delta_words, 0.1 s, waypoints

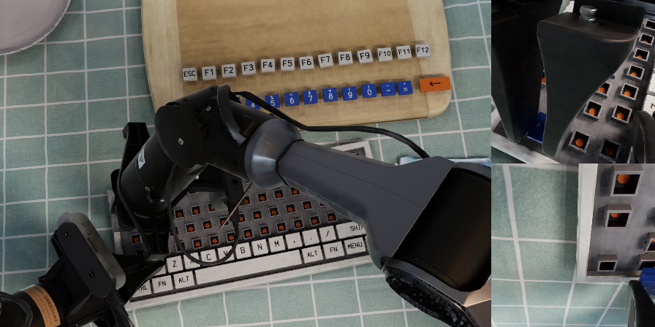R -153 831 228, -46 88 -13, 20 -4 -98, 14. L -124 841 176, 67 57 47, 57 1 -82, 0. Camera 872, -2 94 33, 100 3 0

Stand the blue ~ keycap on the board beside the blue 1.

R right 30 up 30 away 80 tipaway 1 tipleft 1 close 14 L right 5 up 10 tipnear 2 tipleft 2
